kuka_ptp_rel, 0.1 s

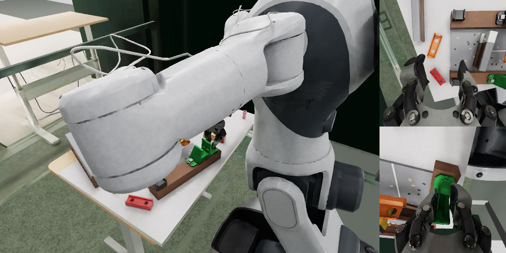R joints -9 -78 -25 -108 157 -15 -70, 209 6 77, 0 0 -100, -100 -1 0, 23. L joints 5 -9 10 -126 4 30 -37, 391 286 216, 49 -13 -86, -25 -97 0, 55. Camera -114 660 698, 44 -67 -60, -83 -55 0

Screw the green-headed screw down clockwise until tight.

R: PTP_REL {A1 0.76, A2 -0.52, A3 -0.60, A4 0.24, A5 -0.39, A6 3.80, A7 0.38}
R: GRIP(24.1)
L: GRIP(54.9)
